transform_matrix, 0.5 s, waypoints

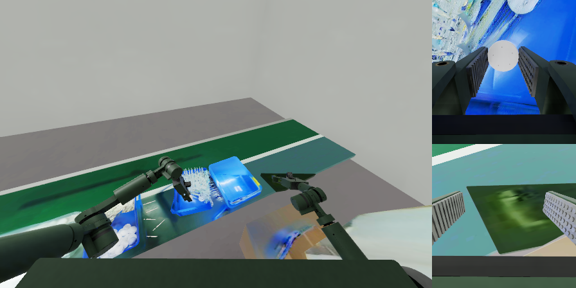R 675 -410 99, 76 1 -66, -2 -100 -4, 85. L 571 171 34, 6 -19 -98, -94 -35 1, 36. Base. Camera 108 0 835, 78 0 -63, 0 -100 0
right matrix: 0.655 -0.015 0.755 0.675 -0.037 -0.999 0.012 -0.410 0.755 -0.036 -0.655 0.099; gripper: 0.085
left matrix: 0.342 -0.938 0.063 0.571 -0.917 -0.347 -0.195 0.171 0.204 0.009 -0.979 0.034; gripper: 0.036
base: 0.000 0.000 0.000

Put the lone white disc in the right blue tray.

left matrix: 0.309 -0.949 0.065 0.574 -0.928 -0.316 -0.197 0.154 0.207 0.001 -0.978 0.024; gripper: 0.029
